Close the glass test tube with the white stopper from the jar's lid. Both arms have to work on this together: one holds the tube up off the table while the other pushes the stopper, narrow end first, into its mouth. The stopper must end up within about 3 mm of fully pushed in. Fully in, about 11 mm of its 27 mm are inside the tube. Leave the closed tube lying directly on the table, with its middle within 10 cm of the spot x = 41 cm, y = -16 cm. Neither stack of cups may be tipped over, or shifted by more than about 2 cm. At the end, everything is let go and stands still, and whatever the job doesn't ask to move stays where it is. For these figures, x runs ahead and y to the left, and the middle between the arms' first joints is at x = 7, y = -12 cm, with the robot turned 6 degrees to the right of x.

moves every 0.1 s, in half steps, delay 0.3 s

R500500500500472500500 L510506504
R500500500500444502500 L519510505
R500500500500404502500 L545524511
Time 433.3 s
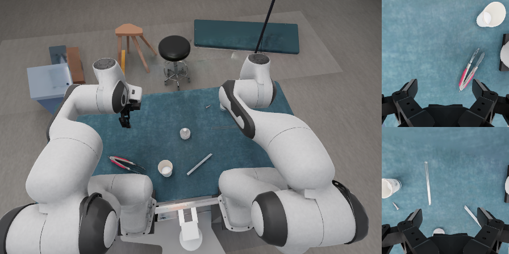C561 R556701378501600498505498400085e559614261 L430700372498600499501499400085e434614255

R504500501500376502500 L570538519
R504500501500402500500 L564536516
R504500499500398500500 L570546515498498500495
R504498499500386500500 L574550516500496498495
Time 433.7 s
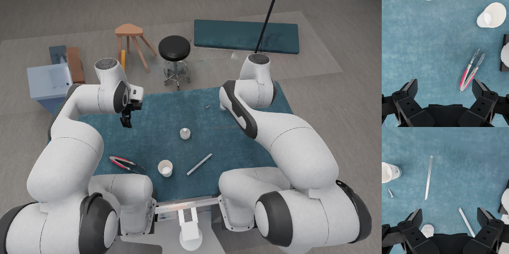C561 R555702378500600498535498406085e562614261 L432701373498600499500499400085e434613256

R506498499500402500500 L563546514
R505496497500394500500 L568550515500496498495
R507496497500382500500 L574554516500496498495
R505496495500400500500 L565548512
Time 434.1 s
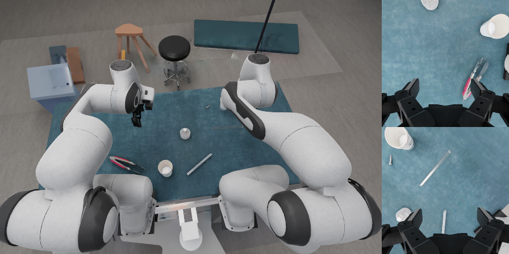C561 R555702378500600498579499438085e568614262 L442706376498600499500499400080e434611260

R505496493500394500500 L571552513498498498493
R506496491498384500500 L573556514498496498493
R506494491498400500500 L563548512498496498495
R506494491498394500500 L568552515498496498493
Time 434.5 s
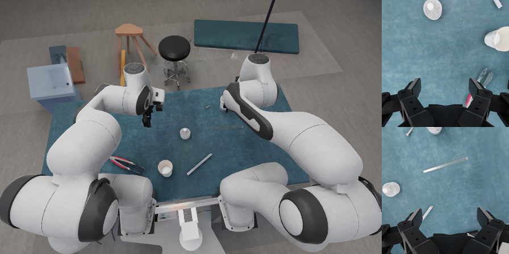C561 R555702379500600499599500487085e575614264 L451711378498600500500500400074e435609266

R508494491498382500500 L574554518498496498493
R508494491498400500500 L564544518500496498495
R500520502498424500500 L570550519498496498493
R494544513500446500500 L575554522498496498493
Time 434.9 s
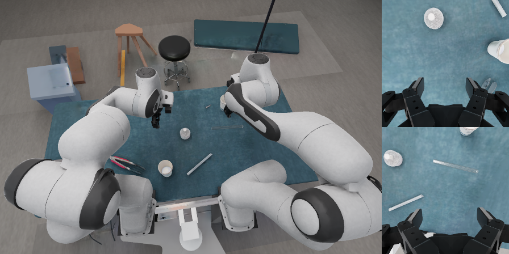C561 R555702379500600499591500540085e581616265 L460718380498600500500500400063e436608273

R493548517500462498500 L566548519498496498495
R490568527500466498489 L566550519498496498495
R487582532501464496489 L562552518498496498495
R484592536501462496491 L562554518
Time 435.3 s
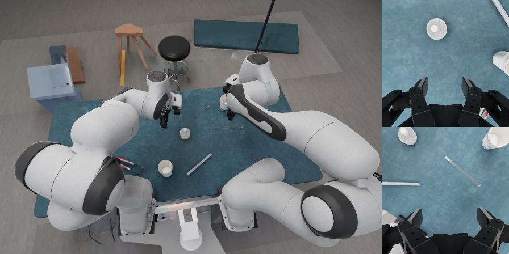C561 R554704380499600498570502572085e586616268 L469724382498600500500500400053e438606281

R484600536501460496488 L562558518
R484604536501458496488 L564562518
R486600534501460496488 L560562520
R488600535501458496486 L558564519
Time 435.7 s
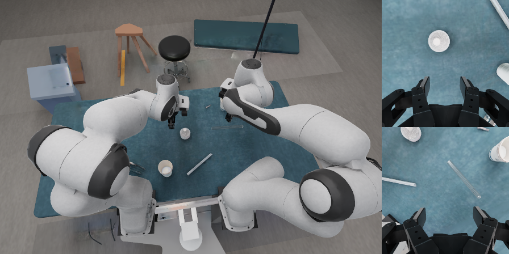C561 R551714384499600499557501582073e585614276 L477731384499600500501500400048e440606290

R491600533501458496490 L556564519
R491596531500460498492 L552562518
R491600529500460498495 L544552515
R490602527500460498495 L537544512500498498500
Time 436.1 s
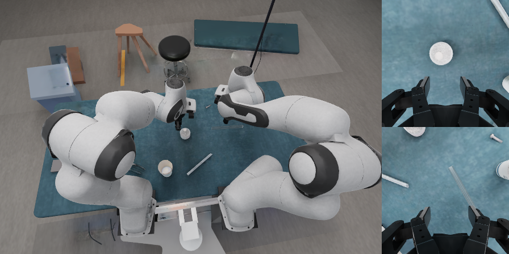C561 R548728390499600499537501593051e580610290 L485739386499600500501500400048e442607302

R490598525500462498500 L529534511
R493592521500466498500 L519522507
R497580518500470498500 L514514504
R501568516501474496500 L510508504
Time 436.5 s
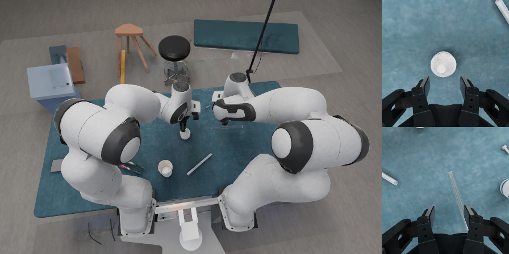C561 R546740393499600500520500598046e573608301 L490745387500600500501500400048e443609309

R503556517501478496500 L508506501
R505546517501482496500 L508506501
R505536517503484496500 L508506501
R506530515503486496500 L506506501
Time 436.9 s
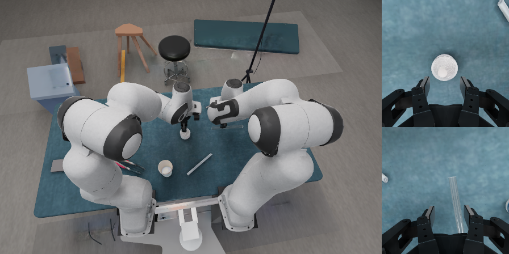C561 R544751395498600499504501600046e560608313 L491747388500600500501500400048e444610312

R504526513503488496500 L504504501
R502526511501490496500
R500526510500490498500
R500524510500492498500
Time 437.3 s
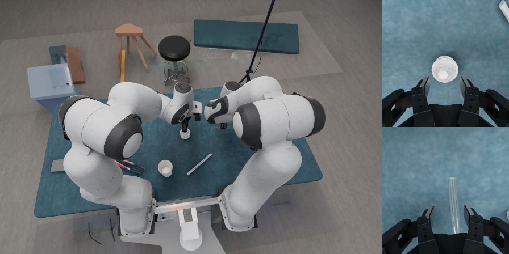C561 R544755396499600499498501600046e553609317 L492747388500600500501500400048e444610312

R505518509503494496500
R507512509
R507508507
R505506505
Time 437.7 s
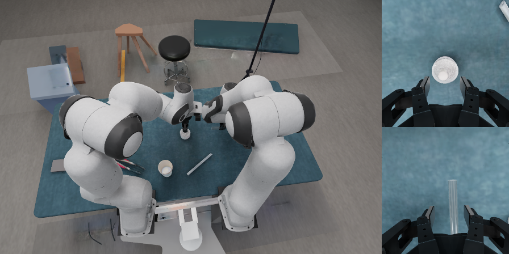C561 R544758397499600499494501600046e549610319 L492748388500600500502500400048e444610313

R505504505
R503504505
R504504503
hold
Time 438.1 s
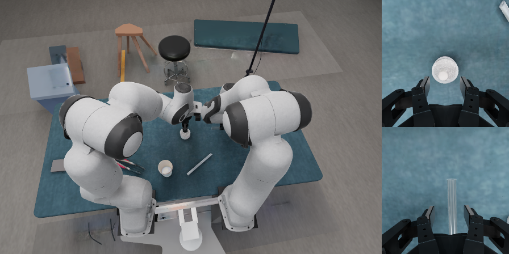C561 R544759397500600500493500600046e548611320 L492748388500600500502500400048e444610313

hold
hold
hold
hold
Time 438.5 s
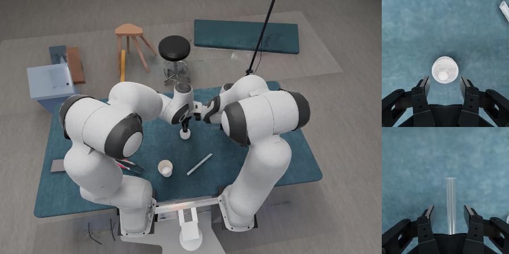C561 R545759397500600500493500600046e547611321 L492748388500600500502500400048e444610313

R497512504 L498512502
R497512504e488506512 L498512502e500504510
R497522506 L497524506
R501518504e483510519 L497522504e502508523
R501514504e492508515 L497520504e501506520
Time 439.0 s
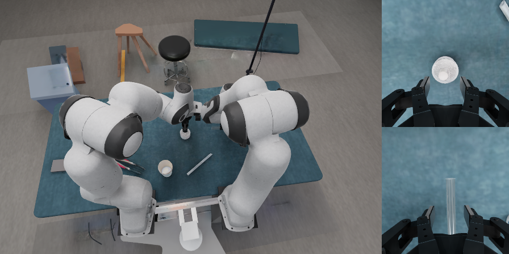C561 R544760398499600500493500600046e546611322 L492748388500600500501500400048e444610313

R501508504e500504512 L500514502e502506514
R501516506 L501522504
R501512504e495506515 L501518504e503506519
R501510504e498506514 L502516502e501506516
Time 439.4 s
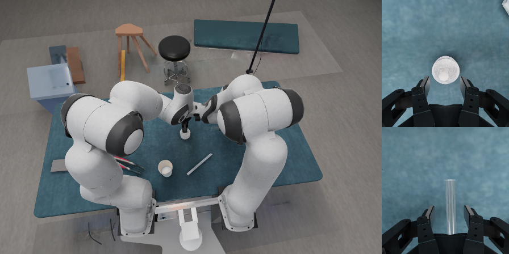C561 R544762398500600500493500600046e544612324 L492750388500600500501500400048e444611315

R501516504 L502522502
R501514504e497508516 L501518504e503508519
R499510504e502506514 L502516502e501506516
R499514506 L501520504
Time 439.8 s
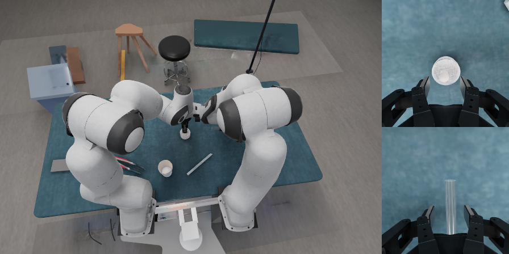C561 R544764398500600500493500600046e544613325 L492751389500600500501500400048e444611316

R501510506e500506514 L503516505e503506517
R501514506 L503520505
R501510506e500506514 L503516505e503506517
R499514504 L503518505
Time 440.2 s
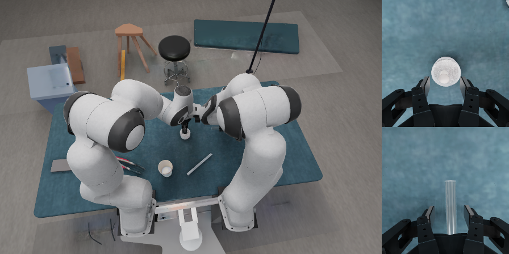C561 R544766398499600500493500600046e544614327 L492753389500600500501500400048e445612318

R499514504 L503518505
R501510504e500506512 L503514505e503508517
R501514504 L503518505
R501516504 L505520505
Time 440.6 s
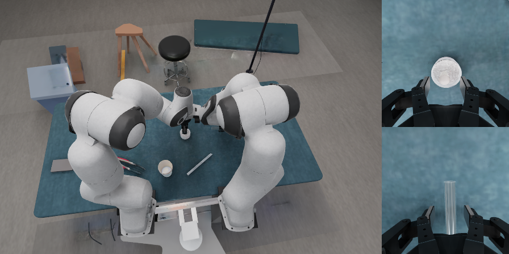C561 R544767398500600500493500600046e544614329 L491755389500600500501500400048e445612319

R501514504e499508516 L505518505e505508519
R499514504 L505518505
R499510504 L505514505
R501506504 L505510505
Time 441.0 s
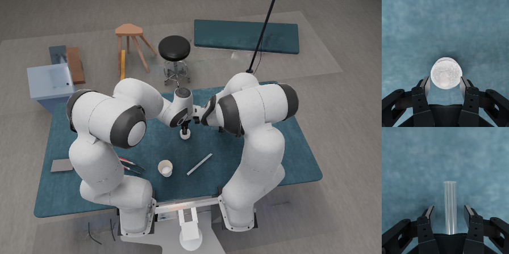C561 R544769398500600500493500600046e544615330 L491756389500600500501500400048e445613320

R501504504 L505508505
R499502506 L505506505
R499502504 L505504505
R499500504 L504504503
